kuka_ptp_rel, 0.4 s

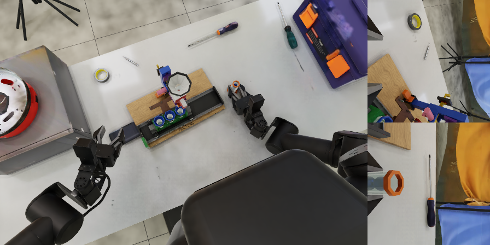R joints 1 -39 55 -70 -39 -41 -29, 379 -268 29, 96 3 -26, 3 -100 0, 28. L joints -65 87 -121 -128 58 -14 24, 343 237 191, 75 -40 -53, -47 -88 0, 57. Camera 158 49 893, 18 -7 -98, -36 -93 0

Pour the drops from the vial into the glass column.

R: PTP_REL {A1 1.91, A2 -6.43, A3 0.22, A4 -11.85, A5 2.73, A6 3.66, A7 -6.97}
R: GRIP(0.0)
L: GRIP(57.9)
